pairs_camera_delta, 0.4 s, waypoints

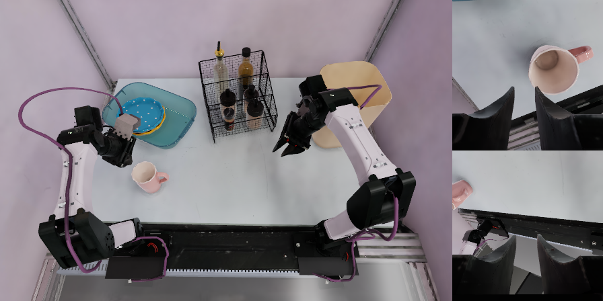R 165 -3 840, -40 35 85, 85 49 20, 26. L -325 27 898, 24 7 97, 87 42 -25, 25. Camera 943, -4 -52 -86

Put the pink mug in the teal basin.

R: position x=+0 y=+0 z=+0 grip=-1 | L: position x=+7 y=+4 z=+11 rotation rx=-1.1 ry=+2.6 rz=-0.5 grip=+1
